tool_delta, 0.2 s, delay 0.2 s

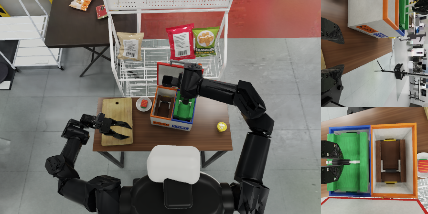R 124 1121 490, 1 100 0, 20 0 98, 13. L -190 1238 347, 89 41 -17, -19 0 -98, 47. Camera 1347, -1 93 38, 100 1 0

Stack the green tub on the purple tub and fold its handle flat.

R500498518501500500487 L500500500500500500501
